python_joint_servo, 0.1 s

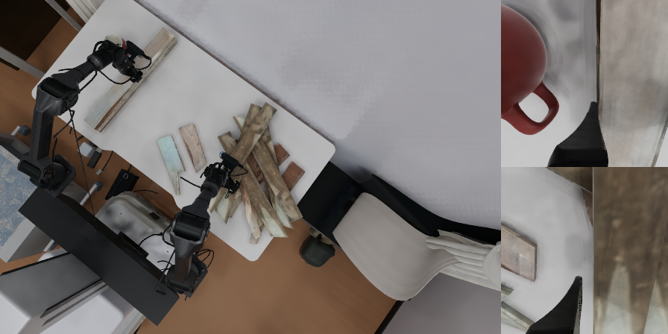R joints 16 125 -65 -3 34 17, 341 -203 85, 0 -2 -100, 5 -100 2, 89. L joints 9 147 -108 2 55 8, 469 369 60, -3 1 -100, -4 -100 -1, 65. Camera 356 -325 1443, 7 5 -100, 59 -81 0
right.servo_j([0.285, 2.183, -1.137, -0.045, 0.585, 0.303])
right.gripper.move(0.089)
left.servo_j([0.150, 2.570, -1.888, 0.036, 0.959, 0.133])
left.gripper.move(0.065)

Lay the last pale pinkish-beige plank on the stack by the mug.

right.servo_j([0.291, 2.201, -1.127, -0.053, 0.553, 0.308])
right.gripper.move(0.088)
left.servo_j([0.146, 2.592, -1.912, 0.046, 0.962, 0.122])
left.gripper.move(0.025)
